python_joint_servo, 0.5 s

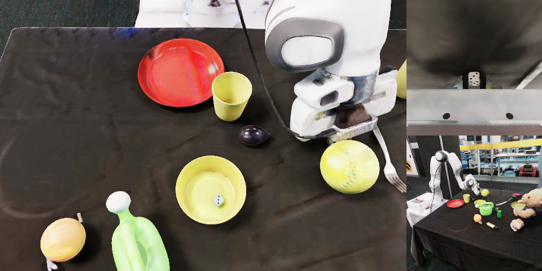R joints 35 14 -19 -140 -62 186 107, 480 236 17, 43 16 -89, -34 94 1, 16. Camera 738 -35 533, -45 0 -89, 0 100 0
arm.servo_j([0.614, 0.243, -0.325, -2.439, -1.083, 3.246, 1.869])
arm.gripper.move(0.016)

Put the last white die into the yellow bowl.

arm.servo_j([0.146, 0.023, 0.121, -2.632, -0.438, 3.186, 1.156])
arm.gripper.move(0.000)
